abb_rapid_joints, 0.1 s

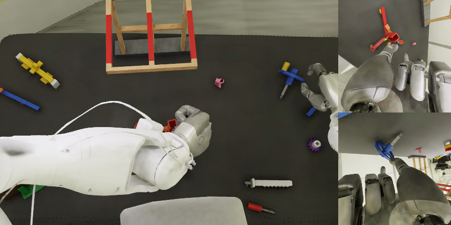R joints 77 -57 -19 68 -80 -35 1, 594 -359 96, 57 29 -77, -81 38 -46, 24, tips -48 -74 196, -45 -105 196, -28 -73 100, -8 -77 94, 10 -85 84. L joints 125 -28 -38 121 -118 21 -20, 414 1 210, 62 20 -76, 43 -89 11, 31, tips -50 73 194, -48 112 193, -28 77 99, -7 79 94, 11 85 83. Camera 170 35 1015, 32 1 -95, 2 -100 0
T_ROB_R: MoveAbsJ [77.5,-57.4,-19.4,67.8,-79.6,-34.7,0.6], vmax, fine, tool0;
T_ROB_R: g_MoveTo 24.1;
T_ROB_R: Set_thumb [-48.1,-74.4,196.2];
T_ROB_R: Set_index [-45.3,-105.0,196.3];
T_ROB_R: Set_middle [-28.2,-73.2,99.6];
T_ROB_R: Set_ring [-8.2,-77.1,94.0];
T_ROB_R: Set_little [10.1,-84.6,84.0];
T_ROB_L: MoveAbsJ [125.0,-27.9,-37.8,120.8,-117.6,21.4,-19.5], vmax, fine, tool0;
T_ROB_L: g_MoveTo 30.8;
T_ROB_L: Set_thumb [-50.1,72.7,194.5];
T_ROB_L: Set_index [-48.3,111.7,192.6];
T_ROB_L: Set_middle [-28.1,76.6,99.0];
T_ROB_L: Set_ring [-7.4,79.0,93.8];
T_ROB_L: Set_little [11.1,85.4,83.4];

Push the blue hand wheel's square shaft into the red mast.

T_ROB_R: MoveAbsJ [76.6,-55.8,-19.2,66.0,-79.0,-35.1,1.0], vmax, fine, tool0;
T_ROB_R: g_MoveTo 23.0;
T_ROB_R: Set_thumb [-48.2,-74.2,196.3];
T_ROB_R: Set_index [-44.9,-104.2,196.0];
T_ROB_R: Set_middle [-28.3,-73.3,99.5];
T_ROB_L: g_MoveTo 34.1;
T_ROB_L: Set_thumb [-49.7,73.4,194.3];
T_ROB_L: Set_index [-48.1,111.2,192.5];
